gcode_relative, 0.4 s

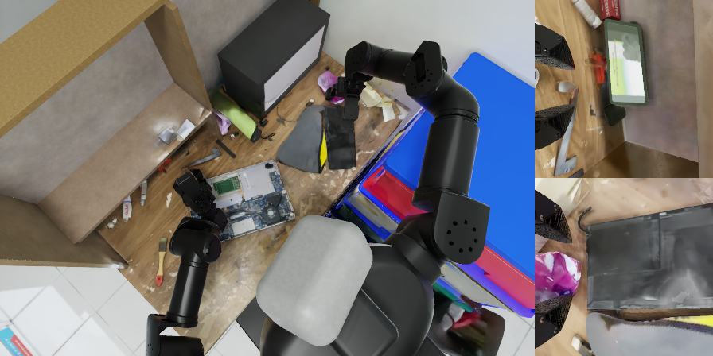R 444 -581 26, 16 -15 -98, 72 70 1, 65. L 570 45 73, 84 -6 -54, -8 -100 -1, 44. Camera 152 40 1092, 22 -19 -96, -66 -75 0

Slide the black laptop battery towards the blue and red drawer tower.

T1 G91 G1 X-2.6 Y7.9 Z-15.0 A0.2 B0.3 C0.6 S65.9
